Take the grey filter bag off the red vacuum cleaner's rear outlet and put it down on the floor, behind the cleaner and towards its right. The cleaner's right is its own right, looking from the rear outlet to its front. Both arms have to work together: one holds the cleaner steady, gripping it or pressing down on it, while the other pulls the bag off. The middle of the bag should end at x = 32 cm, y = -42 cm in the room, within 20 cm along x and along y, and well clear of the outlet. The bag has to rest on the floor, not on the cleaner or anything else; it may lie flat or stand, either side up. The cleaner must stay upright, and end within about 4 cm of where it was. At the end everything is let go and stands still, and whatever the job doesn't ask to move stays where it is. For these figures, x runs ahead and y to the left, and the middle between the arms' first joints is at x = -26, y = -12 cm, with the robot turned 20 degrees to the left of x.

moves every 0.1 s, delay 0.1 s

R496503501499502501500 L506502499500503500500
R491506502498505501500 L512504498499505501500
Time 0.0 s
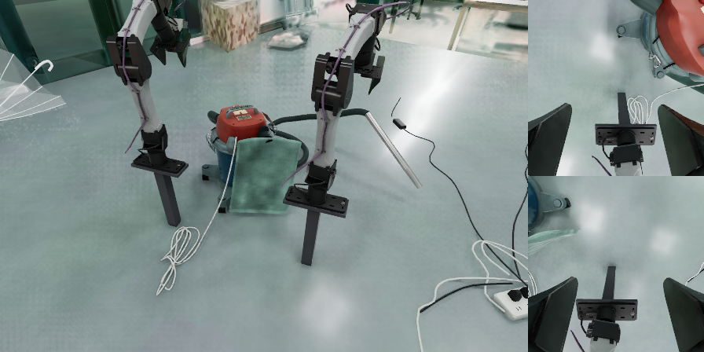C538 R578603504516589543594500465087 L411598561516588545595499469087

R483512503496510503500 L524509497498510502500
R475516504494514503500 L534512496498515503500
R472518504494519503500 L540515497498517503495
R472518503494522503500 L541516499498517503495
R480514501495521501500 L532513502499514503500
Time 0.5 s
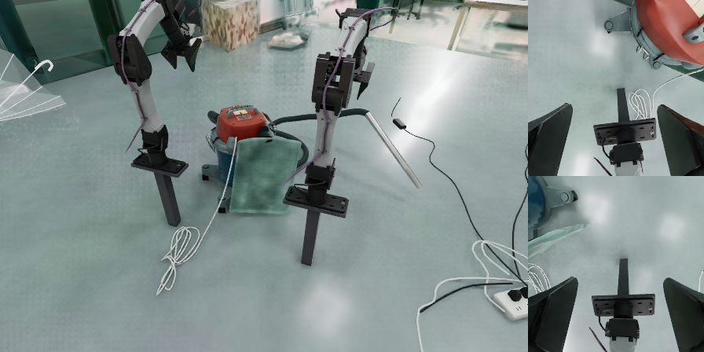C538 R567610507515593534589503455087 L424603558522590537587499451083

R480513501495522501494 L533513502500514503500
R478515502494523501494 L535514501500515503500
R480516501494520501495 L532513500500515503500
R478519501492521502500 L534514501500516504494
R478521500491523502500 L536514501500517504494
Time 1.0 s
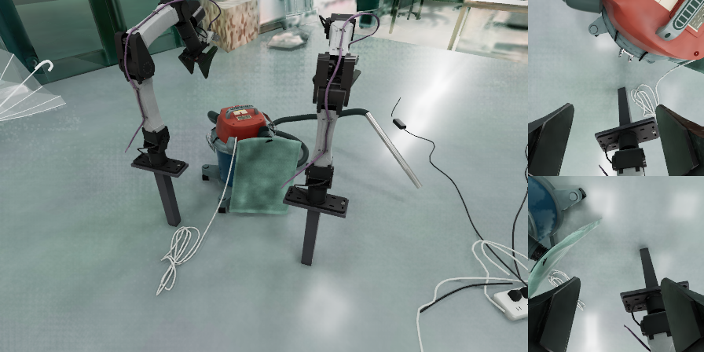C538 R558614509517595528580503440082 L436607556526592531577500437082

R480519499491520502500 L533513500500515503500
R478520497490520502495 L535512500500516503500
R477521496489522502495 L537511501500517502500
R479519495490519501500 L534508501501516502500
R476521493488520502500 L537508501501517501494
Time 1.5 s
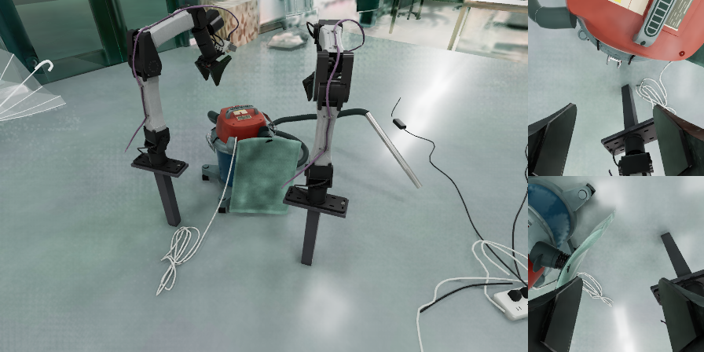C538 R548621514517597519565504424077 L450614554526594521563500422077

R475522492487522502500 L538508500501518501494
R479518491488519501500 L533505500501516500500
R476521491487520501495 L533512499500516501500
R473523490486522502495 L533516499499515502500
R468527490485523503495 L533521499499515502493
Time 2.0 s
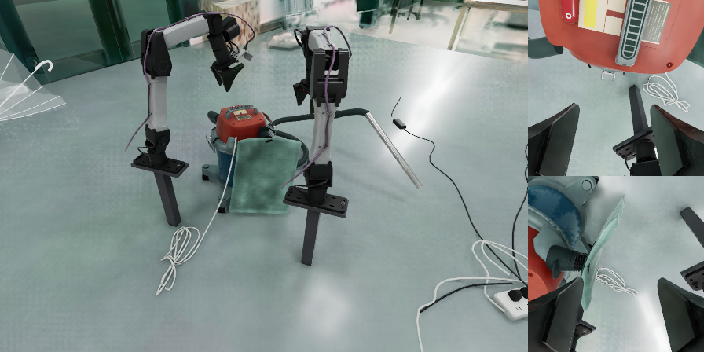C538 R538627517515598509548501412074 L461620554525596515548501412072

R466529490484524504500 L532525499499514502493
R468530490485523505495 L525525499499512502493
R470530490486522505500 L521525499499510503500
R473529491487520504494 L515522499498508503500
R476527493490517504500 L511519498498506503500
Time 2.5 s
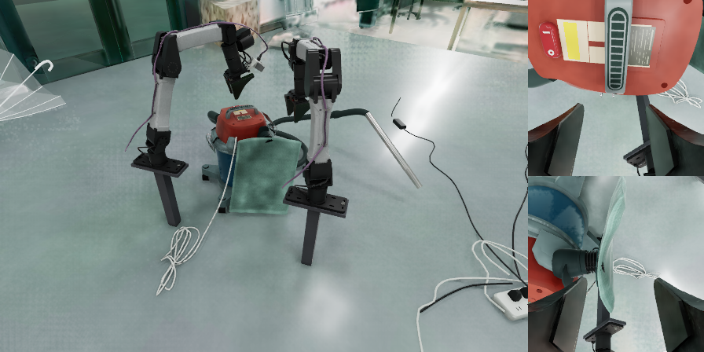C538 R527638518511599494526491404067 L471628554523597510536501407062

R480522494491514503500 L507515498498505502500
R483519493492512503500 L505510498499504502500
R486516494493510503500 L504508497499504501500
R487515491492508502500 L503507497499503501500
R489513490492507502500 L502507497499503501500
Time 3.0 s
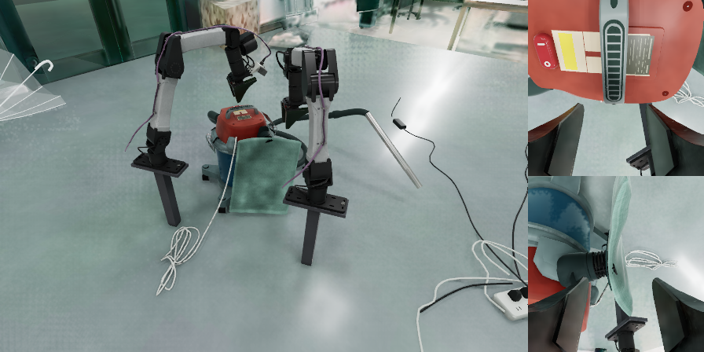C538 R521646520506599489512488401065 L473632554522597509534501406062

R489511490492506501500 L502506497499503502500
R490511489492505501500 L502504497499503501500
R491511489492505501500 L502504497499503501500
R491511488492504501500 L502504497499503501500
R493509487492503501500 L502504497499503501500
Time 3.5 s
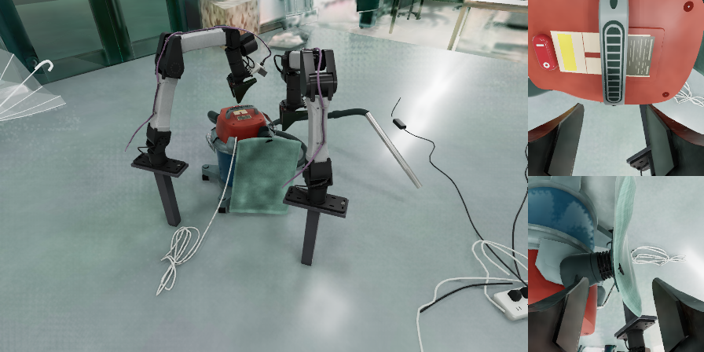C538 R519649521504599488507487401065 L473632554522597509533501406062

R494507487492502501500 L502504497499503501500
R496505486492502500500 L502504497499503501500
R496505486492501500500 L502504497499502501500
R497505486492501500500 L502504498
R497504486492501500500 L501503499
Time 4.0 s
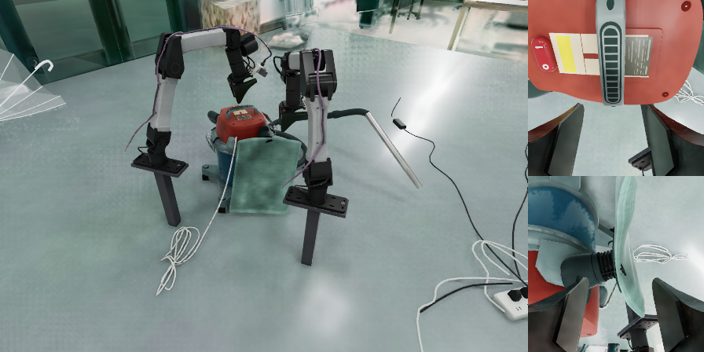C538 R518650521503599487505487401065 L473632553522597509532501405062

R497504486493501500500 L500503499
R497504486493501500500
R497504486493501500500
R497503486492501500500
R497503486492501500500
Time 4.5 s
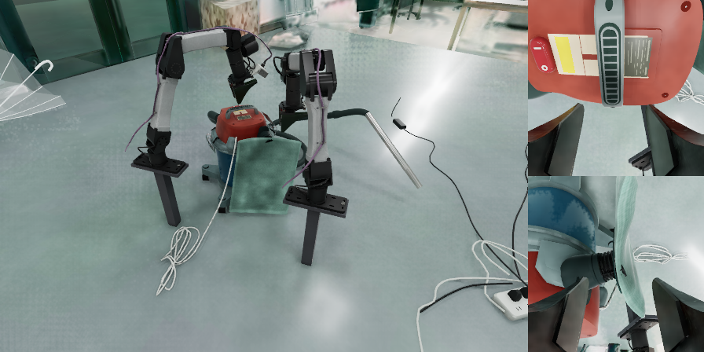C538 R518650521503599487505487401065 L473633553522597508531501405062

R497503486493501500500
R498502486493500500500
R498502486493500500500
R498501487493500500500
R498501487493500500500
R499501487493500500500
R499501487494500499500
R499501487494500499500
R499501487494500499500
R499501487493500499500
R500501487493500499500
R500501487494500499500
R500501488494500499500
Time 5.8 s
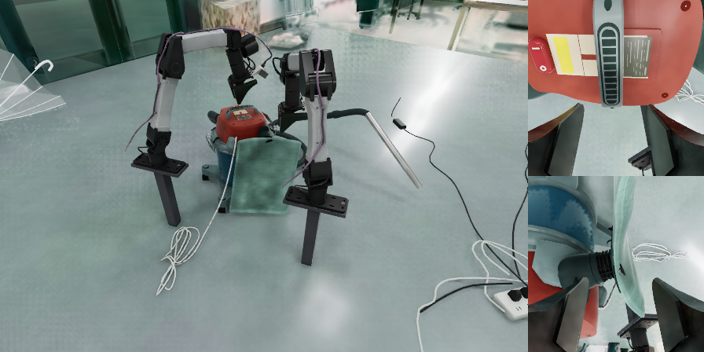C538 R517650521502599486505486401065 L473633553521597508531501405062

R500501488494500500500
R500506489494500500500 L501504502499500502500
R500512490494500499500 L502508503
R500521492494500499500 L504514506499500504500
R500528496496499500500 L506516508499499505500
R499529498 L506517508500499504500
R499527499 L505515509502499503500
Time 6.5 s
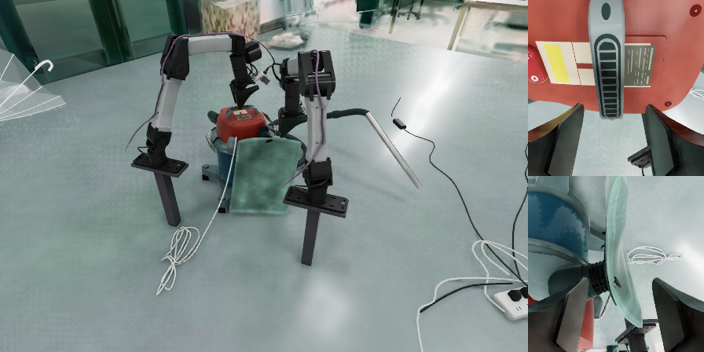C538 R517657519503598481505481402065 L474640554516599503531498405062

R499523499 L503512508503499501500
R499521499 L501511507504499500500
R499516499 L499510505503499500500
R499513499 L499507505503499500500
R499511498 L500501506504499500500
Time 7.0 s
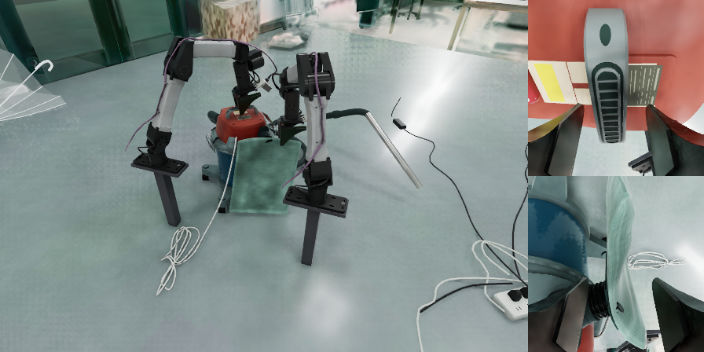C538 R517664518503598482505482402065 L475647554514599502531497405062

R499512496 L500500506504499500500
R499512495 L499500505503499500500
R499512495 L498499504503499500500
R499512495 L498498504503499501500
R499509496 L497497504503499501500
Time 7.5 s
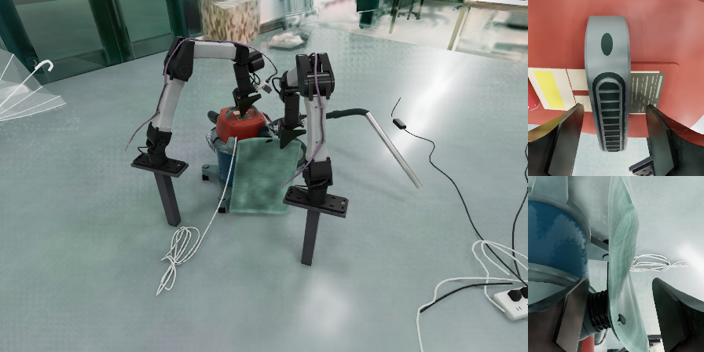C538 R517668518503598482505482402065 L476648555515599503531498405062

R499507496 L498496504503499501460
R499504496 L498496504503499501460
R499503495 L497496504503499501460
R499503494497499500500 L498496503502499500472
R499503495497499500500 L498496503502499500473
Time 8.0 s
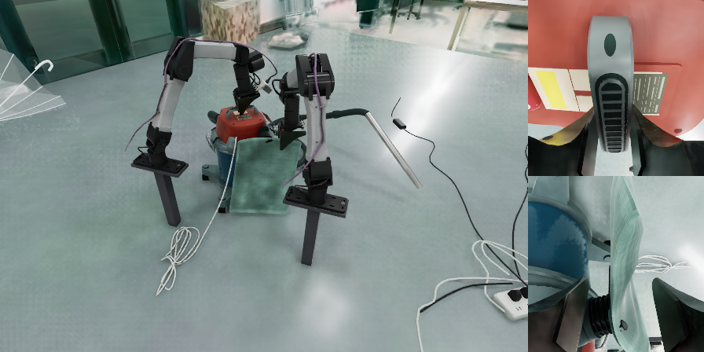C538 R517669518503599483505483402065 L476649555515599503531499405028

R499503495497499500500 L498496503502499500473
R499503495497499500460 L498496503
R499502495497499500460 L498495503
R499502495497499500460 L498496503
R499502497498499500474 L498496503
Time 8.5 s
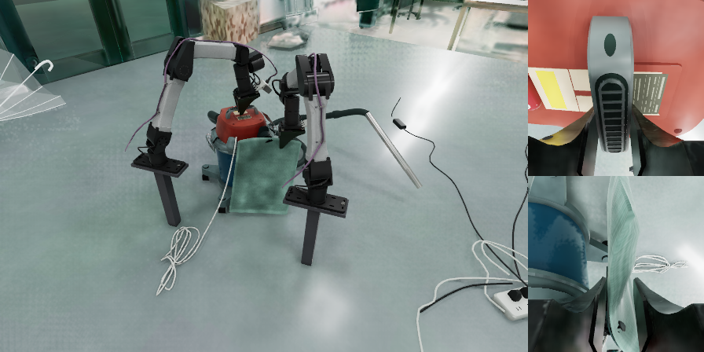C538 R517669518503598482505481402025 L476649555515599503531499405028

R499502498499499500478 L498496503
R499502498499499500478 L498496503
R499502498499500500478 L498496503
R499502498 L498496502
R499502498 L498496502
R499502498 L499496502
R499502498 L499496502
R499502499 L499496502
R499502498 L498496502
R499502498 L499496502
R499502498 L499496502
R499502498 L499496502
R499502499 L499496502
R499502498 L499496502
R499502498 L499496502
R499502498 L499496502
R499502498 L499496502
R499502498 L499496502
R499502498 L499496502
R499502498 L499496501
R499502499 L499496501
R500502496 L499497501
R501502494500499500490 L499497501
R502503490502500500490 L499497501
R504503485503500500490 L499497501
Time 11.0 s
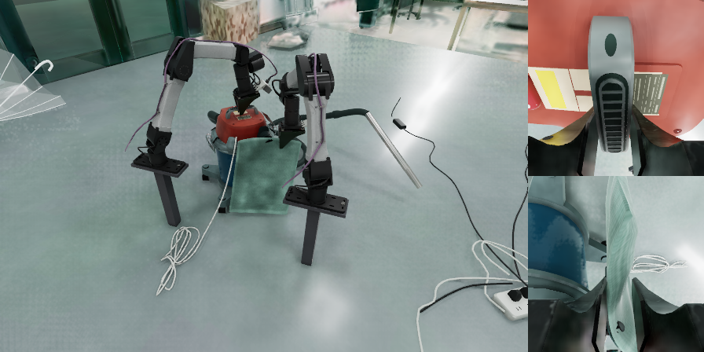C538 R517669517503598482505482402023 L476649555515599504532499405028

R505504482503499500490 L499497501
R506504479502499500490 L499497501
R507504477501500500490 L499497501
R507504476501500500490 L500497501
R508505473500500499490 L500497501
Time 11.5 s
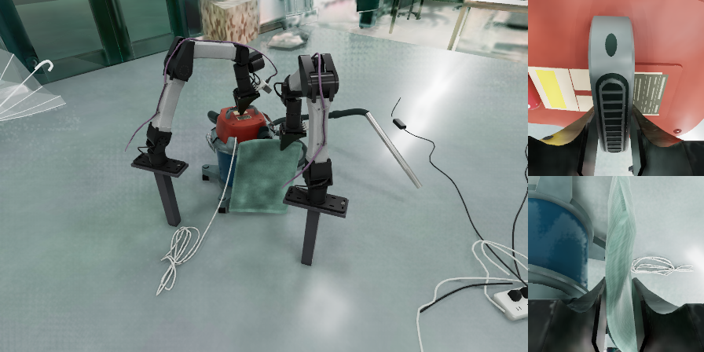C538 R518669514501600491506491401023 L476648555515599504532499405028

R509505473499500499490 L500497501
R508505476 L499497502
R508506478497499498490 L499497502
R510506478497499497490 L499497503
R511506477498499497490 L499497503
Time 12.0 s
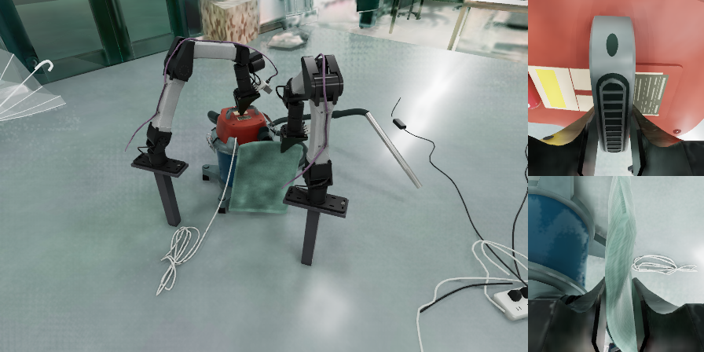C538 R518669510499600495504496400023 L476649554514599504532499405028

R511506479497498497490 L499497503
R511506480497498497490 L499497502
R512506480497498496490 L499497502
R511506480497498496490 L500497502
R511506483496498496490 L499497502
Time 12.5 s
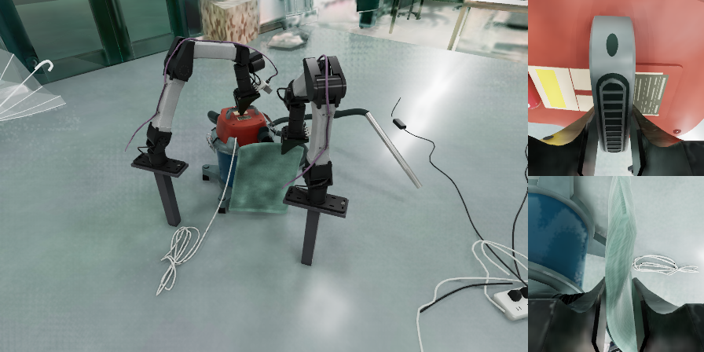C538 R519669508498600499504499400023 L476649554514599504532499405028

R511506485495498496490 L499497502
R511506485495498496490 L499497502
R511506485495498496490 L499497502
R510506485495498496490 L499497502
R510506485495498496490 L500497502
R511506485495498496490 L499497502
R511503485495498496490 L500497502
R511500484494498496490 L500497502
R511494482493498496490 L500497502
R512489481491498496490 L500497502
R513484478489498496490 L500497502
R513479477487498496490 L500497502
